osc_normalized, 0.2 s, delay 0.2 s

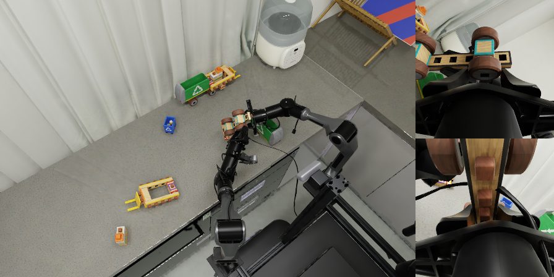R 388 -54 229, 47 83 -28, 85 -35 39, 31. L 324 -15 285, 54 -83 13, -44 -14 88, 51. Camera -135 486 1302, 43 -30 -85, -58 -81 0

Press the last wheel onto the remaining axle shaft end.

[0.000, 0.000, 0.000, 0.000, 0.000, 0.000, 1.00, 0.002, 0.002, 0.003, 0.000, 0.000, 0.000, 0.77]
